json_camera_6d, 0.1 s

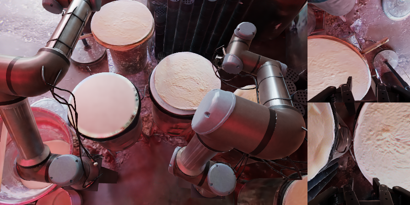R 378 -171 1027, 8 34 94, -89 -40 21, 44. L -367 -487 1036, 5 11 99, -97 -22 7, 44. Camera 1775, 1 -39 -92
{"right": {"position": [0.378, -0.171, 1.027], "rotation": [-0.445, 0.854, -0.270, -0.892, -0.397, 0.215], "gripper": 0.044}, "left": {"position": [-0.367, -0.487, 1.036], "rotation": [-0.223, 0.970, -0.094, -0.973, -0.217, 0.075], "gripper": 0.044}}

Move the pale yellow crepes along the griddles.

{"right": {"position": [0.408, -0.051, 1.025], "rotation": [-0.515, 0.795, -0.320, -0.856, -0.459, 0.236], "gripper": 0.044}, "left": {"position": [-0.367, -0.487, 1.036], "rotation": [-0.223, 0.970, -0.095, -0.973, -0.217, 0.075], "gripper": 0.044}}
